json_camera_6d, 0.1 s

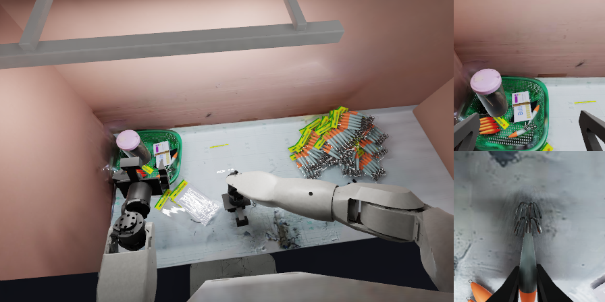R 39 242 937, 4 62 79, -98 19 -10, 16. L -235 41 652, -12 -65 75, 99 -9 8, 90. Base. Head -6 66. Camera 977, 1 -44 -90
{"right": {"position": [0.039, 0.242, 0.937], "rotation": [0.210, 0.766, -0.608, -0.977, 0.188, -0.101], "gripper": 0.016}, "left": {"position": [-0.235, 0.041, 0.652], "rotation": [-0.012, -0.754, -0.657, 0.992, -0.090, 0.084], "gripper": 0.090}, "base": [0.000, 0.000, 0.000], "head": [-0.096, 1.153]}

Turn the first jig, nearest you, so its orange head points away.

{"right": {"position": [0.038, 0.242, 0.940], "rotation": [0.210, 0.766, -0.607, -0.977, 0.187, -0.102], "gripper": 0.001}, "left": {"position": [-0.235, 0.041, 0.652], "rotation": [-0.012, -0.754, -0.657, 0.992, -0.089, 0.084], "gripper": 0.089}, "base": [0.000, 0.000, -0.001], "head": [-0.096, 1.153]}
